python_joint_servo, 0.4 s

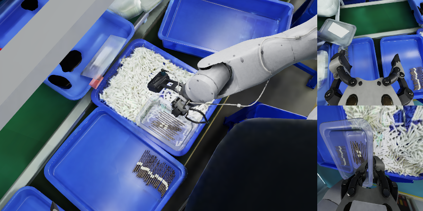R joints -14 -13 -5 -123 18 41 35, 337 -247 100, 26 22 -94, -4 -97 -23, 7. L joints 89 -85 -93 -127 78 -6 -63, 458 240 208, 82 -12 -56, -14 -99 2, 121. Camera 207 43 1021, 19 -28 -94, -83 -56 0
right.servo_j([-0.249, -0.224, -0.085, -2.143, 0.308, 0.723, 0.613])
right.gripper.move(0.007)
left.servo_j([1.561, -1.488, -1.623, -2.215, 1.365, -0.105, -1.094])
left.gripper.move(0.121)

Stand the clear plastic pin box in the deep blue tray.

right.servo_j([-0.222, -0.202, -0.071, -2.166, 0.309, 0.735, 0.638])
right.gripper.move(0.000)
